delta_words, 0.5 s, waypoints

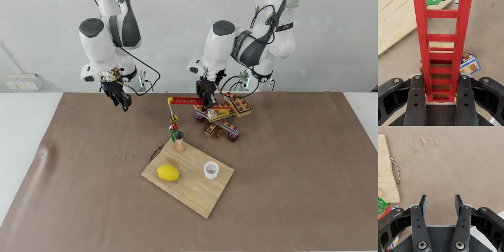R -272 679 595, 0 100 1, -81 0 59, 50. L 62 695 610, -13 99 -5, -39 0 92, 32. Camera 897, 0 81 59, 100 -1 0

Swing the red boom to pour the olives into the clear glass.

R left 1 tipaway 0 open 1 L left 2 up 1 near 14 ccw 6 tipright 1 close 32
